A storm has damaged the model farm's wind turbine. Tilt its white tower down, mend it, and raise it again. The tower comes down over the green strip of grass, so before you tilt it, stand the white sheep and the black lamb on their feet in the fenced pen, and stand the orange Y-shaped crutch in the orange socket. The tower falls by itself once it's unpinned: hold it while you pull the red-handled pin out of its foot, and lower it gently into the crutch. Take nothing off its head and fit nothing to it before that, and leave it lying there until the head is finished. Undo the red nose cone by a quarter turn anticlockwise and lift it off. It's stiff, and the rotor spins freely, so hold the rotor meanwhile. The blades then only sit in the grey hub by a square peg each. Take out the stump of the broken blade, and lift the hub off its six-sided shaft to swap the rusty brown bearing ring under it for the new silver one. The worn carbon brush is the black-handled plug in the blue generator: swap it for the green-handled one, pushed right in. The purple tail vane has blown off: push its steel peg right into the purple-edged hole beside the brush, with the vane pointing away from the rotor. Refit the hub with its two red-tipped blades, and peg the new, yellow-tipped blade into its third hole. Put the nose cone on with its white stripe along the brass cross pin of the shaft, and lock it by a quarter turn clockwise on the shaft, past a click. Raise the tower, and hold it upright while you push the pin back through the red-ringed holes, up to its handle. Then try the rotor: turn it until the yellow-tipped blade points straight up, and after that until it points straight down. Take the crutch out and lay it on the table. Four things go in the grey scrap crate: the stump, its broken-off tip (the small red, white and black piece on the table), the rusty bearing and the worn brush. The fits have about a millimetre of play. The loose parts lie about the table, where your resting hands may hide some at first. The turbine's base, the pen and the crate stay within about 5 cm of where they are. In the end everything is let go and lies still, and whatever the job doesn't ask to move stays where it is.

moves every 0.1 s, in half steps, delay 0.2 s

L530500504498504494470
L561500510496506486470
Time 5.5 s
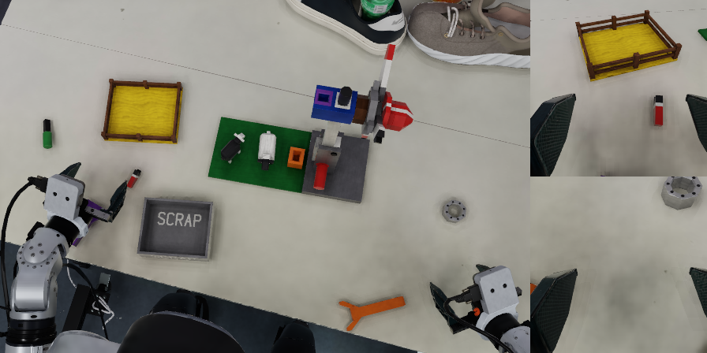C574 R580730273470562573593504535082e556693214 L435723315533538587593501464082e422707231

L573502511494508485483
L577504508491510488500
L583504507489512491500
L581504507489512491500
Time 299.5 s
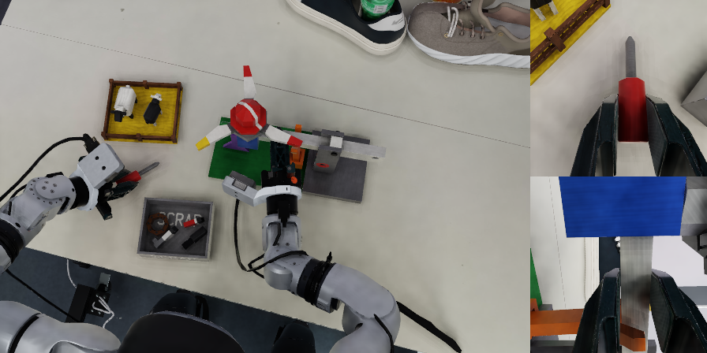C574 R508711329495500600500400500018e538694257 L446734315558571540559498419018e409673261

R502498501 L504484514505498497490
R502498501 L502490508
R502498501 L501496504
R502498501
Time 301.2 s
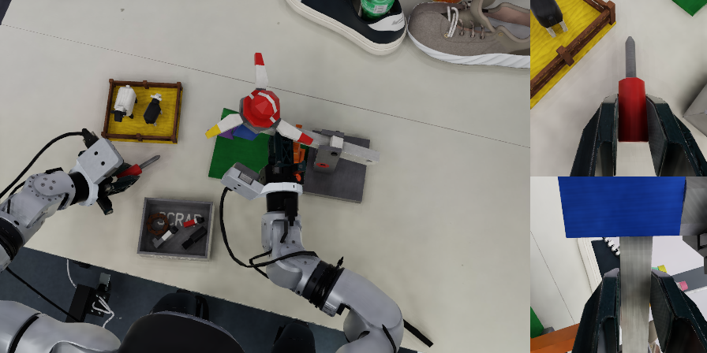C574 R508703329496494600533406495018e540696254 L447732317559569542559499419018e409673261

R510470497507500533490
R509474495506498529490 L522480496505494495490
R507476496505498526490 L544460494508486490490
R507478496504498524490 L563446489508484485490
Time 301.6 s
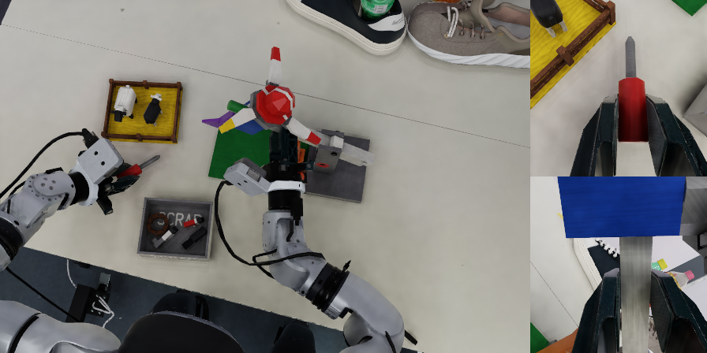C574 R510699329498490599549413492018e540697252 L447731318559569543560499420018e409673261

R505484497504500515490 L547464491505488488490
R505486497505500517490 L551470488505490488490
R508484498505500519490 L559468488507486488490
R510482497506500523490 L572460485507486486490
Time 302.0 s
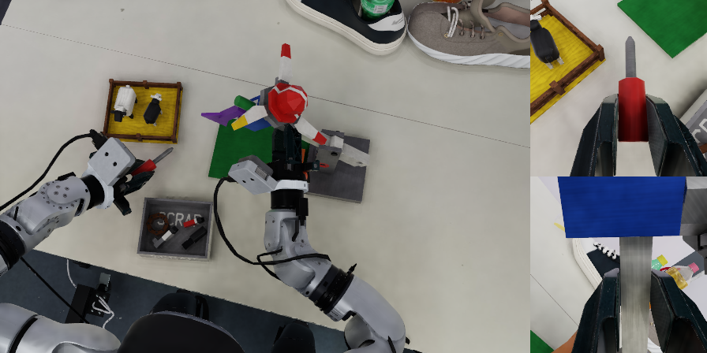C574 R511696329499488599559420491018e541698251 L455724317559562552567499425018e408669260

R505486497504500515490 L550472486503490489490
R505486497504500515490 L554480483503492487490
R507486496503500518490 L564484483502492485490
R512482497504500522490 L581480478503492481490
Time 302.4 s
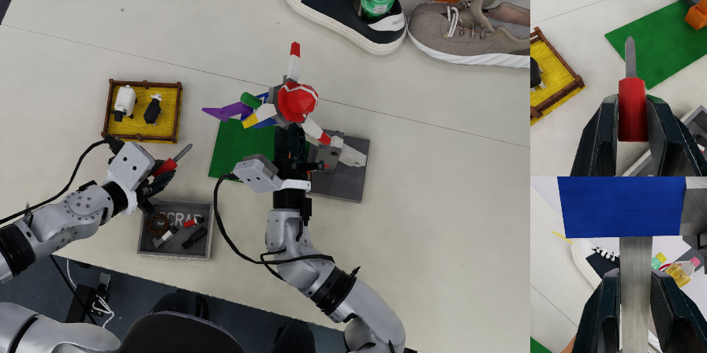C574 R512695329500486599566426489018e541699250 L465718316558556559573497431018e409671261

R507486496504500515490 L554486483501494489490
R507488496505500517490 L553496481499494488490
R509486495505500519490 L563502479496494485490
R512484497504500524490 L581504472494496479490
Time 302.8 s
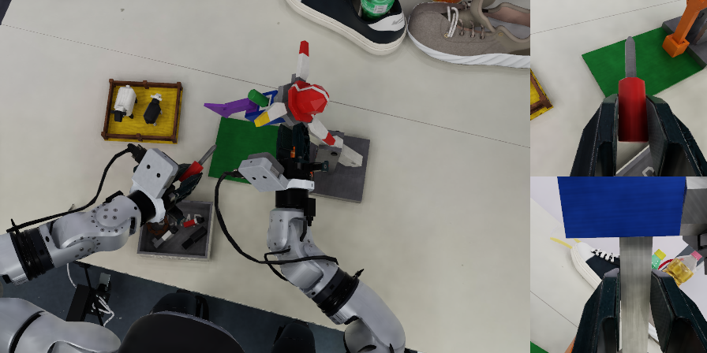C574 R513693328502485599573432488018e541699249 L476715314559550563576491435018e411678264

R508488498504498515490 L551506480497498488490
R509488495504498515490 L551512480494496487490
R509488495503498520490 L560516477491494484490
R511486495504500522490 L576516473489496476490
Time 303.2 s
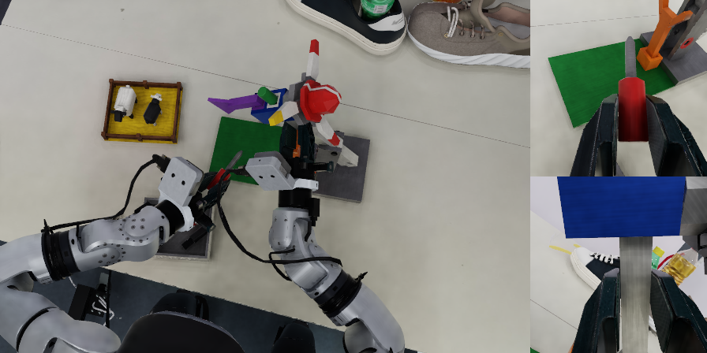C574 R515691328503483599579440487018e541700248 L487716311562546564577481439018e417687267

R514486496504500524490 L570522477487492476490
R515484496505500528490 L572524476484490473490
R514486496504498524490 L554522479487492481490
R515488494504498524490 L551520482487492481490e544534494
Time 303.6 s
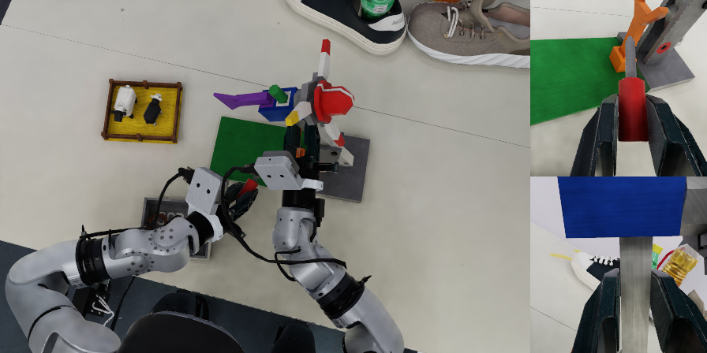C574 R517689328506482598586450486018e541701247 L500719307565542563576464446018e425697267

R517488493505498528490 L557522480481490476490e551536488
R521486494506498531490 L567522478477486469490
R521488494506498531490 L561518479479484468490
R521488494506500531490 L554514483481484468490
